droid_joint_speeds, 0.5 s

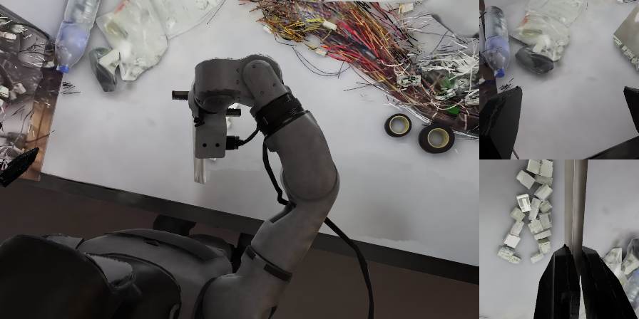R joints -91 -37 64 27 4 -61 75, 266 5 151, -13 38 -91, -21 89 40, 6. L joints 39 64 106 -37 -61 86 -57, 161 286 246, 77 -27 -58, -33 -94 0, 80. Camera 188 -175 713, 2 16 -99, 18 -97 -16

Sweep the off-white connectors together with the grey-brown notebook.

[-0.60, -0.09, 0.44, -1.15, 0.36, 2.04, 0.10, 1.00, 0.00, 0.00, 0.00, 0.00, 0.00, 0.00, 0.00, 0.00]
